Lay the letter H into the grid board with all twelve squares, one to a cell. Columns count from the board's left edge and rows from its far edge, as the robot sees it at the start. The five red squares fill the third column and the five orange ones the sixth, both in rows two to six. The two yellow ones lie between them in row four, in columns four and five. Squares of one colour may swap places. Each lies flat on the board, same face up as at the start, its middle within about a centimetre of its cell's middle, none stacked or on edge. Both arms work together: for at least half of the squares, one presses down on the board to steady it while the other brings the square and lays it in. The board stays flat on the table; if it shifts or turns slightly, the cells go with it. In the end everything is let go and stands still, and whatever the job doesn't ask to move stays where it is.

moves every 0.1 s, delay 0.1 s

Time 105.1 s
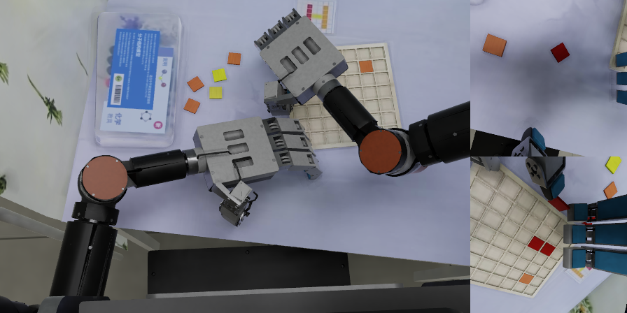C574 R522716350527596504501504400012e609641309 L506718296485598487566520573142e432689233

R509485503500497500500e498458506
R520483508501498499500e497447505
R531483513502499497500e497446501
R534484516502501496500e498453498
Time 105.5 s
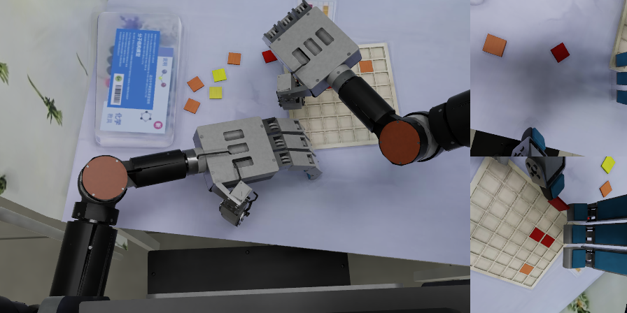C574 R528710352526596504505503400012e608626311 L506718296485598487566520573142e432689233

R524488513501502497500e499471497
R510496506e500489499
R502499502
hold
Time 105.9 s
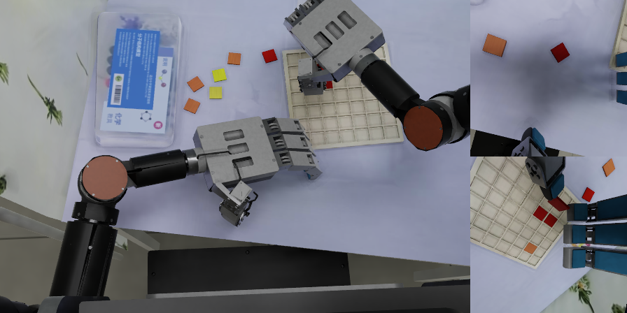C574 R535706356529595505503504400012e607615310 L506718296485598487566520573142e432689233

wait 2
R509514493e499507500
R526539480501499499500e499520500
R529542476501498498500e499522500
R514520487e499510500
